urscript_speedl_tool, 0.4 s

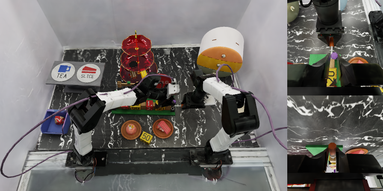R 204 894 456, -10 100 -1, -4 -1 -100, 20. L 135 825 443, 90 43 -2, -3 3 -100, 17. Camera 940, -2 86 51, 100 2 0

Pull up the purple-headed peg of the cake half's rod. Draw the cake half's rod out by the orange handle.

speedl(in_tool([0.001, -0.002, -0.001, 0.00, -0.01, 0.01]), a=5) # right
rq_move(227) # right
speedl(in_tool([0.001, 0.001, -0.001, 0.00, 0.02, 0.01]), a=5) # left
rq_move(254) # left
